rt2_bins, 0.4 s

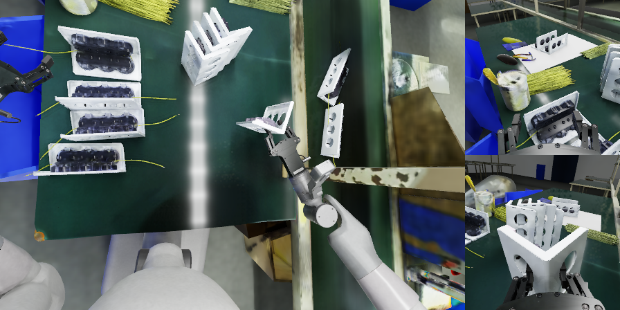R 439 -229 171, 81 58 -7, 58 -80 15, 33. L 466 312 229, 93 -26 -25, -28 -96 -3, 70. Camera 297 37 701, 9 -28 -96, 13 -95 29

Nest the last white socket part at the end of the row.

0 138 193 129 127 98 112 254 128 128 128 128 128 128 0
